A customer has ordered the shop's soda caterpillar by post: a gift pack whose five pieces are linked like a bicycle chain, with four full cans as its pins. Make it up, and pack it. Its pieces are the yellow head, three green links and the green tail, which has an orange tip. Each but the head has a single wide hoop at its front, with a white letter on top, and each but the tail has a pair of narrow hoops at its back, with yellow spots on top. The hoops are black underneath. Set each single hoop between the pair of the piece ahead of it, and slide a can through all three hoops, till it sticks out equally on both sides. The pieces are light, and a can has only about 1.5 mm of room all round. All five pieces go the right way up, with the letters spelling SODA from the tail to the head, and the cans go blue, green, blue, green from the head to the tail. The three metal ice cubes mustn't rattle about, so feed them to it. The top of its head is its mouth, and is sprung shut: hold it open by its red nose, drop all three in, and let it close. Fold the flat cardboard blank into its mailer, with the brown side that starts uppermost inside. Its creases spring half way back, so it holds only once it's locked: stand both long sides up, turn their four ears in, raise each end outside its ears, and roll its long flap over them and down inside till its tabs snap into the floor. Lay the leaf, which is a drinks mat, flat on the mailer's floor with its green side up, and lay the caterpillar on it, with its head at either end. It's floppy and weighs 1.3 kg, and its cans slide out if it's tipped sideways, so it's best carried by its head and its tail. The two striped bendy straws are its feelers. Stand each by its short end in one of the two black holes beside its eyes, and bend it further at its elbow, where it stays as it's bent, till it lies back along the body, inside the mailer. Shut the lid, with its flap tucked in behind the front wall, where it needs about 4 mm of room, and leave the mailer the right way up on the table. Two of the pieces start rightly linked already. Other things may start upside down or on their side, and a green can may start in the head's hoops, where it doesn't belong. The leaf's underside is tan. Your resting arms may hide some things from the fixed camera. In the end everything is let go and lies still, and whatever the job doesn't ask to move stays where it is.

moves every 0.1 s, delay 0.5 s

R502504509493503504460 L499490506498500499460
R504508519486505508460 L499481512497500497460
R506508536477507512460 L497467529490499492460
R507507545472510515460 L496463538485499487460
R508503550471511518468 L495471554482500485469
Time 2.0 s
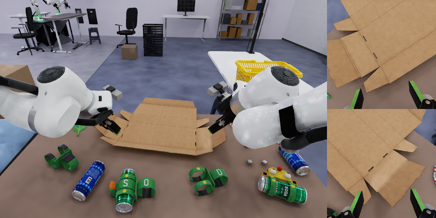C533 R554617398479582554578480560088e603511274 L447624399520587545583509446087e396511279

R508500553473512519478 L496484560482500486480
R508505553476513521487 L497497563482500487490
R509508555477514522500 L496496564482500486500
R508523549481514524500 L494500562482500486500
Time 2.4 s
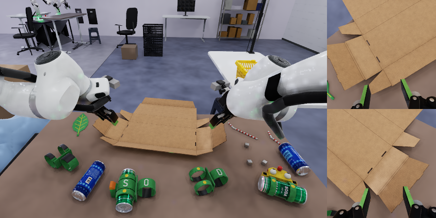C533 R557620406473590535585505553060e603512285 L446614406526589537585498447057e396511282

R506532542483514525500 L493506561483500487500
R502522522491508515500 L498506539490500492500
R500516515495504508500 L499514534489500492500
R497513515496505507500 L499520533486499490500
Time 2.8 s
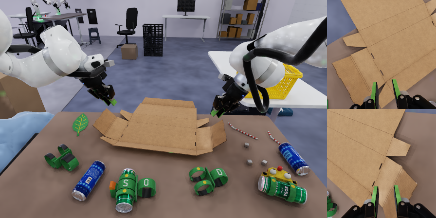C533 R561623427451587508585545525032e596520311 L444609429543589514582468454032e403516306

R500516512497503506500 L495522532488501492500
R505511506499500503500 L497535526488501492500
R498492502 L505530516486500492500
R497492500 L499530515489500493500
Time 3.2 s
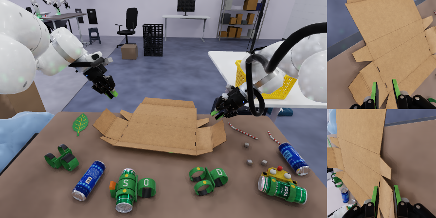C533 R564634441430571501571570501032e597535334 L441612449556582497576447463032e409533335

R501503499 L495533515495500495500
R502503500 L500524512
L503514508
L499509504e495520504
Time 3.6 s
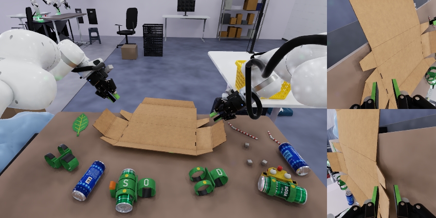C533 R564638444426567501567574496032e599540339 L441624459566573482569432475032e404553352

L498495501
L500493499
hold
L500503500e499504501
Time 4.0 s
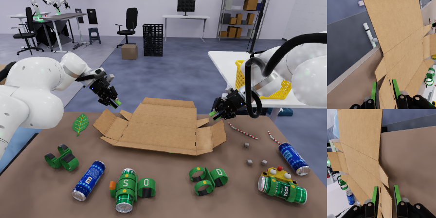C533 R564638444426567501567574496032e598539338 L440637465570568477565427480032e398574361

Le498505501
hold
hold
hold
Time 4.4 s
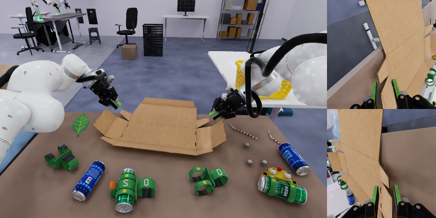C533 R564638444426567501567574496032e598539338 L440637465570568477565427481032e397577362

R491508501 L508508498499500500500
R481516501499500500500 L516517496498500500500
R476522501 L521521495
R479521502 L519518496
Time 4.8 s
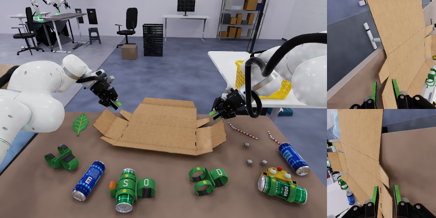C533 R564638444426567501567574496032e598540338 L440638465570568477565427481032e398577362

R490507502499501497500 L509505497501499503500
R497498501499501495500 L503497498501499506500
R497492501499501491482 L501492498502499509482
R496492500498501489482 L504492498502499510482
R494494499497501488485 L506494497502499511486
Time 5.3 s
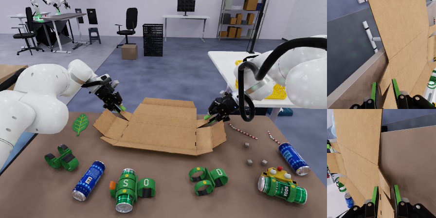C533 R556644444426567500567574496032e596542339 L446644463570567476565426482032e401577362

R494494499497501488495 L506494497501499512500
R495494500498501488500 L505495498502499512500
R494494500498501488500 L505495498502499511500
R495496500498501490500 L505496498502499509500
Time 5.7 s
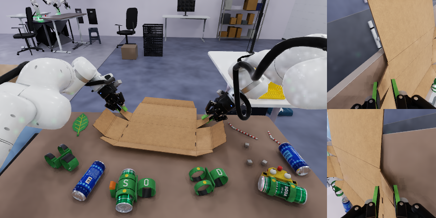C533 R554643445432573501573568494024e593541339 L448643463564574478572433481023e406571360

R496497501498501492500 L504497498501499507500
R500500501499500496486 L501499499500499504500
R501501501500500498486
R502502500500500500489
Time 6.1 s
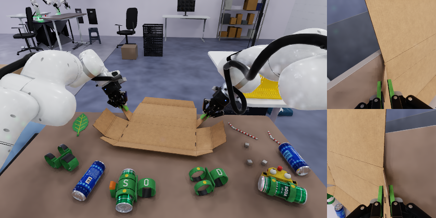C533 R551641445447585499584553490014e588539336 L451640462549585481583447481014e413564356

hold
hold
hold
hold
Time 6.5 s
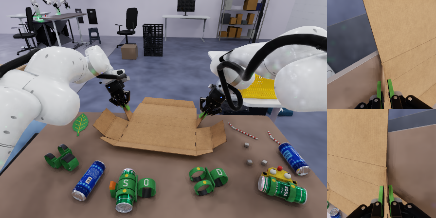C533 R550640445453588498588547489008e585538335 L453640462544588482586453481014e416561355

hold
hold
hold
R499498498504500499497 L500498498502502500500
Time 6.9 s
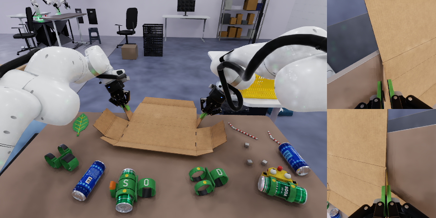C533 R550640445452588498588547489004e585538334 L452640462544588482586453481014e416561354

R499497497509500498497 L500497496503504500500
R498494492514500497497 L499495493505505500500
R497493490517501497497 L499496492505506501500
R498494489519501497497 L498496491506506502500
R498496489519500497497 L498496492506506502500
R498497489518500497497 L498497491506506502500
R498497490518500498497 L497498490506506502500
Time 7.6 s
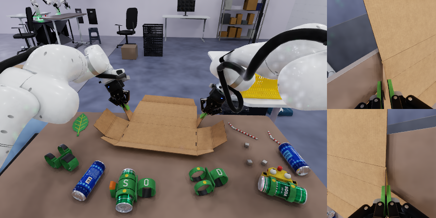C533 R550639444455589508589546495004e585534330 L452638460543589483585454475014e417558353

R497496490518500498497 L498499491506506503500
R497497489518500498497 L498499490506506503500
R497497490518500497497 L497499490506505504500
R498498493516500498497 L496500491506504504500
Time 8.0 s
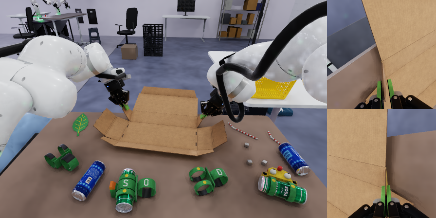C533 R550637440459586532591541507004e585525319 L452636457540591486583458464014e419550348

R498498495511500499497 L498500494504502502500
R499498499506500500497 L499501497
R498498498507500500497 L497501498502502502500
R497498496511500499497 L498501496504503503500
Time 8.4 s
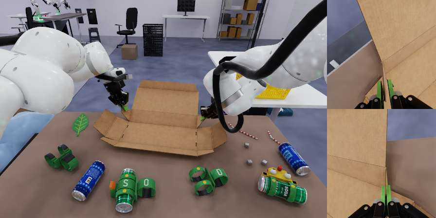C533 R549636436463576553593534517004e586522314 L451635453535593491581465453014e421544343

R497498495514500498497 L499500493505503503500
R498497498509500499497 L499501494503501502500
R498497498509500499497 L497501496503501502500
R498498496510500499497 L498501497504502503500e498492493
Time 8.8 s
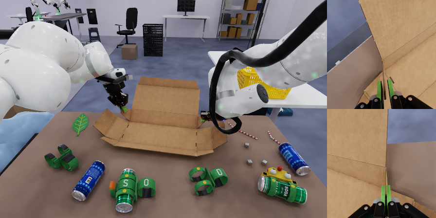C533 R549636434464570561593530521004e586522314 L450635451532594493581469450014e422540338

R498499496508501499497 L499501496503501502486
R500499499503501500497 L499501497501500500486
R498497503 L497501501500500500489
R498497502
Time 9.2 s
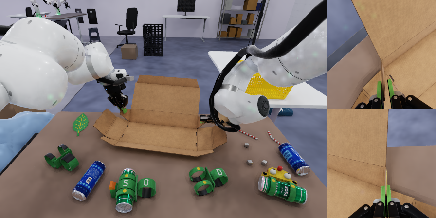C533 R548636433465563570594525525004e584522312 L450635449528596497580474446014e423537335

R499498502
R498498502
R498498502
R498498502
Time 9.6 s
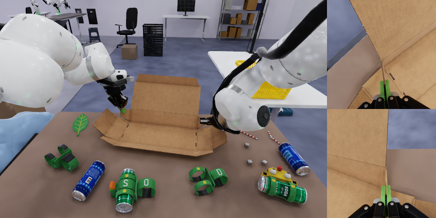C533 R548636431466558574594522525004e584521311 L450635448527596499580477444003e422535334

R498498502
R499498502
R499499501
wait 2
R499499501500500501519
R499499501500500500519
R500499501500499500517
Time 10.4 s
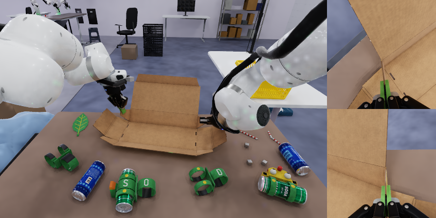C533 R548635431466558574594523525004e584521311 L450635448527596499580477444003e422535334

R500501499500499500507
R504494491
R508488482
R509470467494504511500
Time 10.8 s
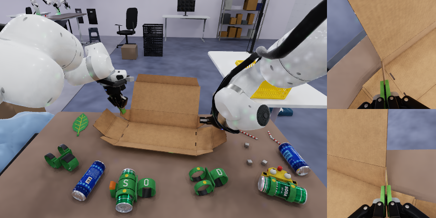C533 R548635432466558574594523525010e584521311 L450635448527596499580478444003e422535334

R507461460489509520500
R504472472492505514500
R502485470491505516508
R500500477490506515508
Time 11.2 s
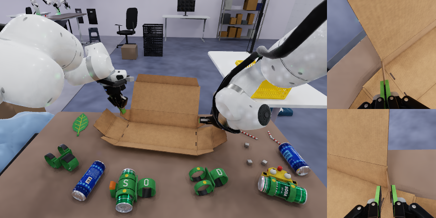C533 R549634430465558574594523526022e585520309 L450635448527596499580478444003e422535334

R501491462487506519506
R501487473491506515500
R501497458486507520500
R502506447479512528500
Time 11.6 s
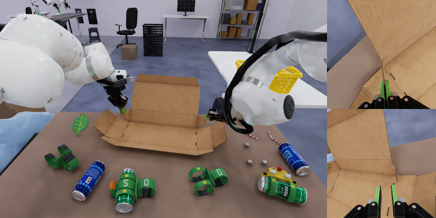C533 R551621418460558571588545512023e596513294 L450635448527596499580478444003e422535334

R503522440476512532500
R503531448476512531500
R502540466481509522500
R499537476487505514500
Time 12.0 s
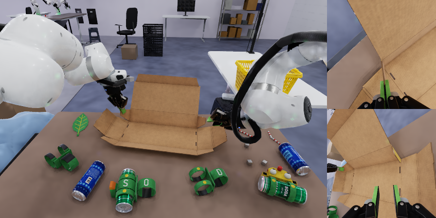C533 R552618406453558566574567494030e603511284 L450635448527596499580477444003e422535334

R498518491494503507500
R500506497
R500497502
hold
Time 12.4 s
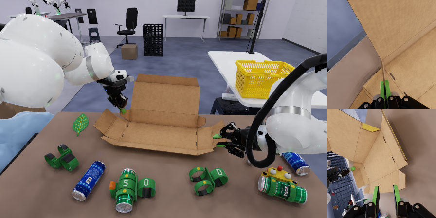C533 R553628385440556557536583457030e613511275 L450635448527596499580477444003e422535334

hold
hold
hold
hold
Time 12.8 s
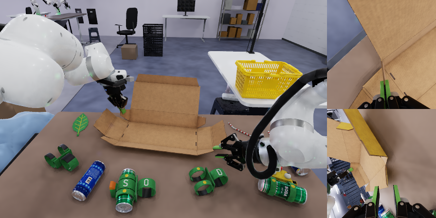C533 R553635381436555554527582449030e611511279 L450635448527596499580477444003e422535334

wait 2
R497507506
R493514513501499499500
R488518517
R486515516
R491506508500500500470
R498501504500501500470
R502499501500501501473
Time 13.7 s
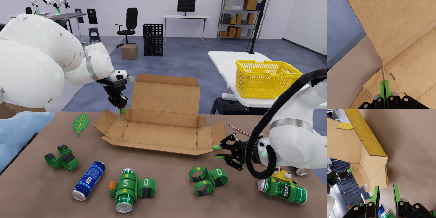C533 R552638383436555554528582450030e608511282 L450635448527596499580477444003e422535334

R501499500501500500483
R501499500501500500493
hold
hold
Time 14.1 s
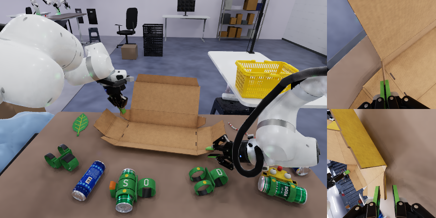C533 R548642386436555554528582450022e602512290 L450635448527596499580477444003e422535334

hold
hold
hold
hold
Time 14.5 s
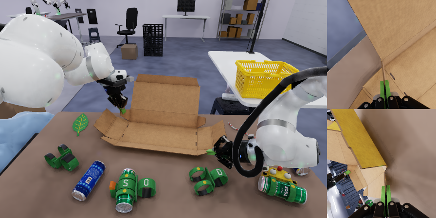C533 R548642387437555555528582450004e602512290 L450635448527596499580477444003e422535334

hold
R500498502496497496497
R500495504493494492497
R498492507488491486497
R495492508486489484497
R495494507488489486497
R496496506491492490497
R496496507489491489497
R494496508489489489497
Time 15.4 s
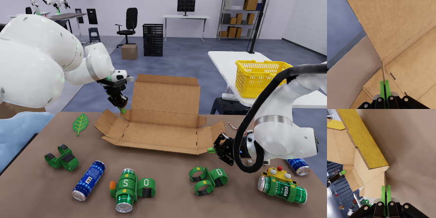C533 R548640388439565546539575446004e602512289 L450635448527596499580477444003e422535334

R496498507490490490497
R496498507489490489497
R495498508488488488497
R493497511486484485497
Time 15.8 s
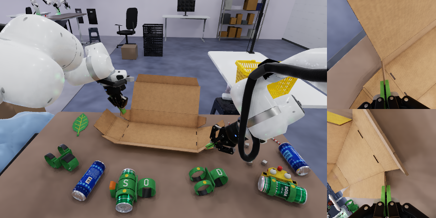C533 R547638390446578530556561444004e601512289 L450635448527596499580477444003e422535334

R495499510488487488497
R496501508491490491497
R498502504496495495497
R499503502499498498497
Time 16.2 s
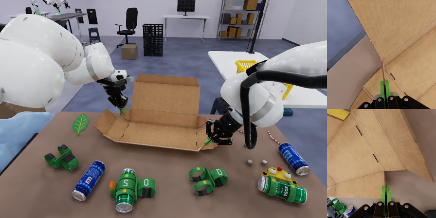C533 R545636393455589511573543447004e598513293 L450635448527596499580477444003e422535334

R500503501
R500503501
R500503501
R500503501
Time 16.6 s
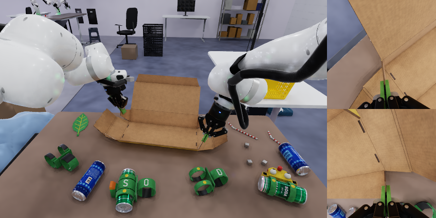C533 R543635396468594490586525456004e592515301 L450635448527596499580477444003e422535334

R500503501
R500503501
R500503501500500499519
R500503501500500499519
R500502501500500499517
R499500501500500500507
R502489502
R506478503
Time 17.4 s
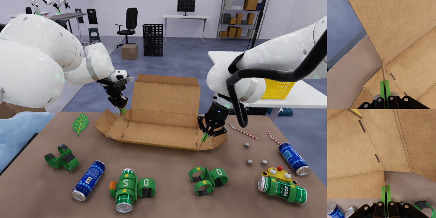C533 R543635396469594490587524456004e592516302 L450635448527596499580477444003e422535334

R515457504504498503500
R521445505509497505500
R537456507517496505512
R548474509523496504512
